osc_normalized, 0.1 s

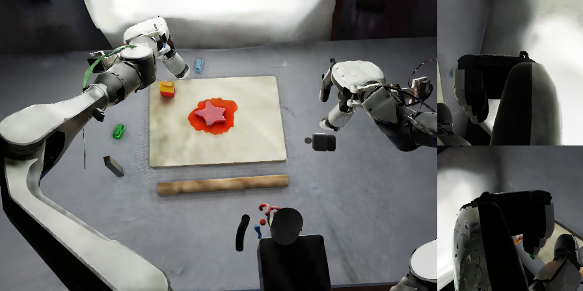R 434 -172 90, 9 74 -67, -99 14 1, 44, tips 43 107 70, 44 38 76, 27 74 5, 42 71 -8, 54 69 -23. L 579 140 85, -1 -42 -91, 92 35 -17, 42, tips 2 -103 81, 1 -35 82, 20 -69 19, 39 -66 14, 58 -65 9. Camera -102 93 1013, 45 -3 -89, -7 -100 0

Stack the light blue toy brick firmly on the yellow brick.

[0.000, 0.000, 0.000, 0.000, 0.000, 0.000, -0.03, 0.000, 0.000, 0.000, 0.000, 0.000, 0.000, 0.000, 0.000, 0.000, 0.000, 0.000, 0.000, 0.000, 0.000, 0.000, 0.028, -0.031, 0.000, 0.005, 0.003, 0.102, 0.01, 0.000, 0.000, 0.000, 0.000, 0.000, 0.000, 0.000, 0.000, 0.000, 0.000, 0.000, 0.000, 0.000, 0.000, 0.000]
